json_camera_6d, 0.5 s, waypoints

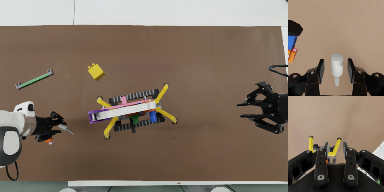R 328 47 485, -34 14 93, 24 97 -6, 35. L -403 153 717, 22 24 94, 52 -85 10, 44. Camera 748, 0 -11 -99
{"right": {"position": [0.328, 0.047, 0.485], "rotation": [0.910, -0.209, 0.358, 0.244, 0.968, -0.055], "gripper": 0.035}, "left": {"position": [-0.403, 0.153, 0.717], "rotation": [-0.828, -0.465, 0.313, 0.515, -0.851, 0.100], "gripper": 0.044}}

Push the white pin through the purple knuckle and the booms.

{"right": {"position": [0.328, 0.047, 0.485], "rotation": [0.910, -0.209, 0.358, 0.244, 0.968, -0.055], "gripper": 0.035}, "left": {"position": [-0.403, 0.152, 0.717], "rotation": [-0.830, -0.462, 0.313, 0.512, -0.853, 0.100], "gripper": 0.000}}
